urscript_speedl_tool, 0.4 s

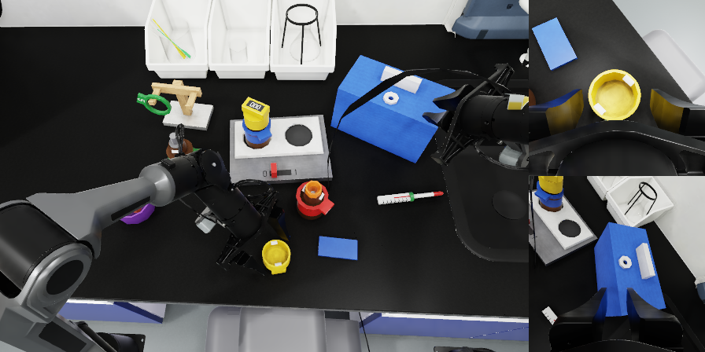R 264 473 377, -30 68 67, 59 -42 69, 22. L -15 648 198, 49 80 -35, -58 0 -81, 72. Camera 697, -4 87 48, 100 4 0

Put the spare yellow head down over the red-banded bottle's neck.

speedl(in_tool([0.000, 0.000, 0.000, 0.00, 0.00, 0.00]), a=5) # right
rq_move(189) # right
speedl(in_tool([-0.010, -0.004, 0.024, 0.00, 0.00, 0.00]), a=5) # left
rq_move(37) # left
